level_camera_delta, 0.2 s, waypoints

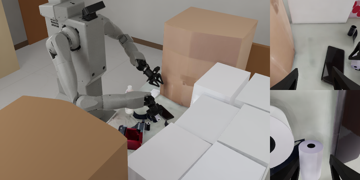R 166 1292 1539, 34 92 18, 81 -39 45, 45. L 191 1132 1730, 68 46 -58, -65 0 -76, 51. Camera 1315, 0 56 83, 100 0 0

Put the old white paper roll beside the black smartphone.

R498495498500500500501 L500500500500500500501
